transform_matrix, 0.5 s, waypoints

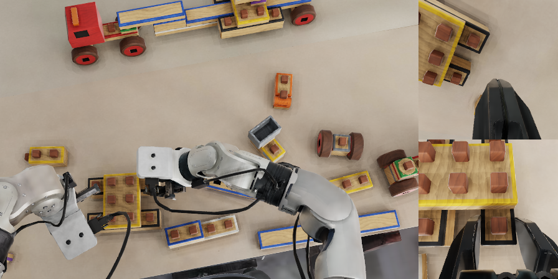R 293 103 44, 1 69 -72, 100 -4 -2, 31. L 243 230 111, 0 4 -100, -40 91 4, 0. Camera 70 17 929, 31 -3 -95, -10 -100 0
right matrix: 0.040 0.999 0.012 0.293 0.722 -0.037 0.691 0.103 0.691 -0.019 -0.723 0.044; gripper: 0.031
left matrix: -0.915 -0.403 0.004 0.243 -0.402 0.915 0.041 0.230 -0.021 0.036 -0.999 0.111; gripper: 0.000

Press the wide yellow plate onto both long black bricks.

right matrix: 0.037 0.999 0.018 0.296 0.714 -0.039 0.699 0.104 0.699 -0.013 -0.715 0.036; gripper: 0.000
left matrix: -0.915 -0.404 0.005 0.243 -0.403 0.914 0.042 0.230 -0.022 0.037 -0.999 0.111
